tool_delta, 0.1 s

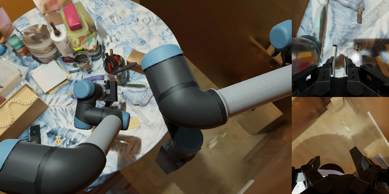R 521 768 446, 0 100 0, 4 0 -100, 85. L -167 1047 433, 27 91 30, 4 30 -95, 22. Camera 1106, 0 93 37, 100 0 0

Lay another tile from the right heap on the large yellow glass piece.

R500500500 L475473504508506454500
